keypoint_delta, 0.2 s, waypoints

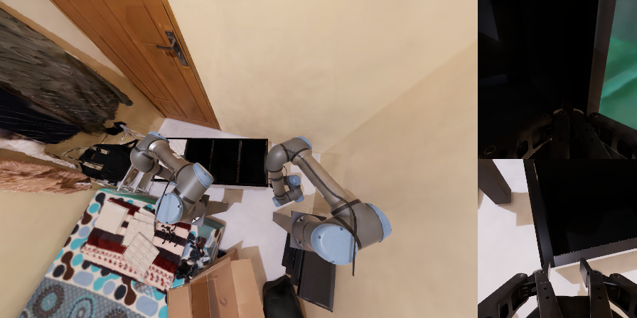R 162 1235 203, -49 86 11, 28 4 96, 45. L -660 1312 247, -17 88 -45, -6 -47 -88, 0. Camera 1598, -9 94 33, 100 10 0

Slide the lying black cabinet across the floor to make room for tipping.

R501501500501499505498499496 L505500486497501502498498494
